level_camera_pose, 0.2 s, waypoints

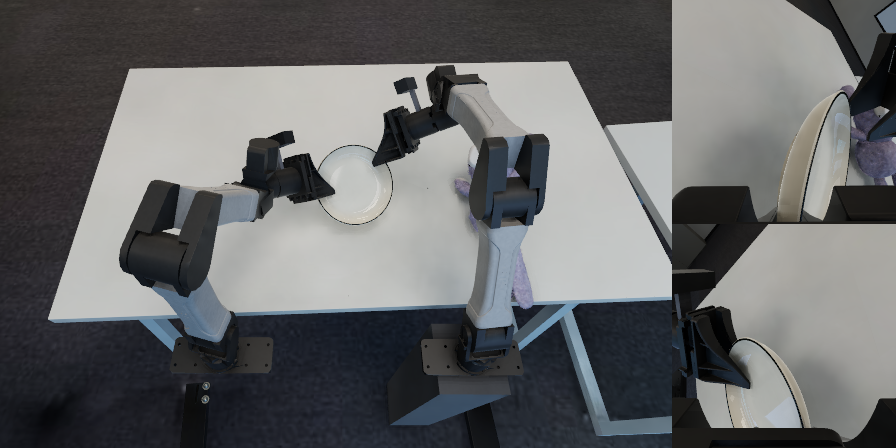R 111 711 588, -84 54 2, 38 58 72, 46. L -8 760 532, 72 44 54, 65 -68 -33, 14. Camera 846, 1 86 51, 100 -1 0
R528678397416554502538558572046 L498690383572544554565432467014

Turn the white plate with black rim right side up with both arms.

R535677396416554500538560571050 L500687383574541553562428470000
